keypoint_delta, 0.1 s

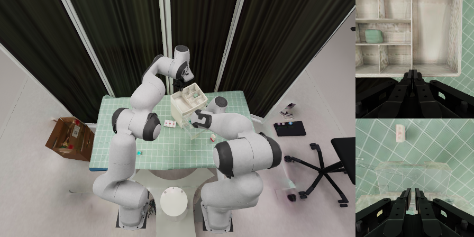R 184 1105 636, -13 97 19, -83 0 -56, 10. L 27 996 833, 0 100 0, -83 0 -55, 1. Camera 1265, 0 86 51, 100 0 0

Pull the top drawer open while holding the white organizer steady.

R506505489504500500497500495 L501510500504500501496500496
